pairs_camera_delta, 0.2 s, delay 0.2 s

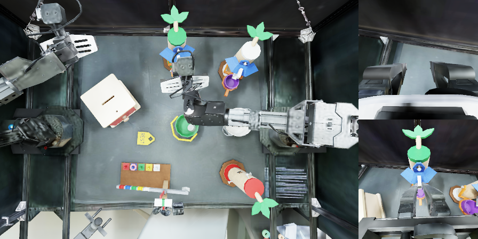R 1 -190 680, -14 -82 55, 99 -14 5, 9. L -330 -258 653, -14 -58 80, 98 -17 5, 34. Camera 852, 3 -6 -100

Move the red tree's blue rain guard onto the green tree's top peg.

R: position x=+0 y=+0 z=+5 rotation rx=-2.1 ry=+0.0 rz=+0.0 grip=-9 | L: position x=+0 y=+0 z=+0 rotation rx=+0.0 ry=+0.0 rz=-0.1 grip=+1
